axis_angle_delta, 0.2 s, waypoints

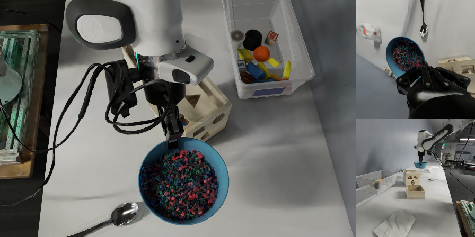R 537 -351 211, 6 -44 -90, -21 87 -44, 3. Camera 533 -614 842, 3 45 -89, 100 -7 0

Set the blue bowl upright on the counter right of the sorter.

position: 0.9 -5.6 -1.7; rotation: -0.21 -0.82 0.54 2.8; gripper: 0.0
